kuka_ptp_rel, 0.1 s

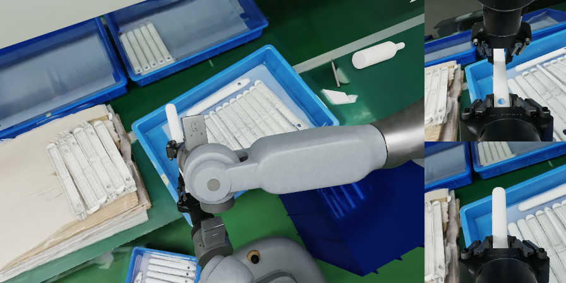R joints 7 83 -62 81 132 2 70, 592 112 154, 56 10 -82, -13 -97 -21, 27. L joints 51 -47 27 -119 -57 26 -62, 506 127 134, 87 -1 -49, -13 -97 -21, 27. Camera 364 103 760, 29 -12 -95, -41 -91 -1

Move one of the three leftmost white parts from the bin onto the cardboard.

R: GRIP(44.9)
L: GRIP(0.0)
